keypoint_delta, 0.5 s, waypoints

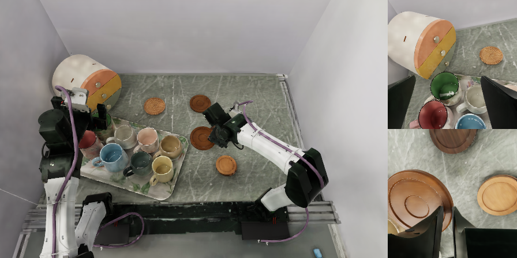R 120 827 446, 4 87 49, 86 22 -47, 12. L -323 626 454, 4 15 99, 98 16 -6, 92. Camera 958, 3 86 51, 100 -4 0

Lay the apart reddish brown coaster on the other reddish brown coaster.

R497523709506508485487502497 L500500500500499500500500500
